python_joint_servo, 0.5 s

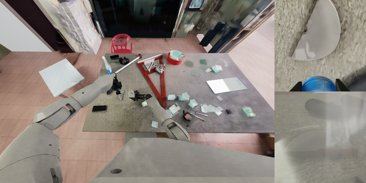R joints -13 -2 26 53 2 18 50, 547 133 70, 24 95 -21, 97 -25 0, 62. L joints 42 45 -65 -79 -45 -37 68, 586 268 139, 1 0 -100, -32 95 -1, 32. Torso joints -135. Base. Camera 161 61 884, 47 0 -88, 0 -100 0
right.servo_j([-0.234, -0.028, 0.454, 0.917, 0.042, 0.320, 0.875])
right.gripper.move(0.062)
left.servo_j([0.732, 0.787, -1.135, -1.387, -0.777, -0.653, 1.179])
left.gripper.move(0.032)
torso.move(-0.135)
base.move(0.000, 0.000, 0.000)

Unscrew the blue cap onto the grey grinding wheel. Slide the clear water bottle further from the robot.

right.servo_j([-0.247, -0.039, 0.489, 0.907, 0.010, 0.320, 0.854])
right.gripper.move(0.090)
left.servo_j([0.789, 0.738, -1.337, -1.240, -1.139, -0.886, 0.763])
left.gripper.move(0.015)
